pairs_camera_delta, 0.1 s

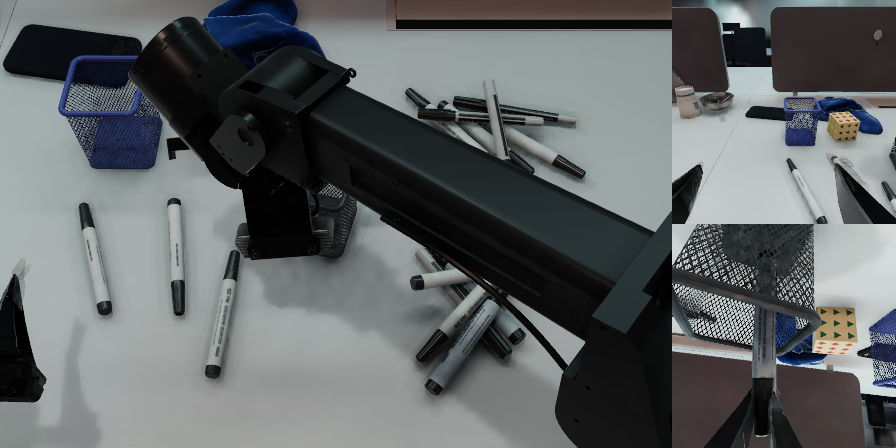R -43 -85 699, 9 -18 98, -99 7 10, 12. L -291 53 599, 4 -84 54, 100 2 -5, 88. Camera 687, -2 -53 -85

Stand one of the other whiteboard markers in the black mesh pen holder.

R: position x=-3 y=+4 z=+10 rotation rx=+0.5 ry=-1.5 rz=+0.4 grip=-12 | L: position x=+0 y=+0 z=+0
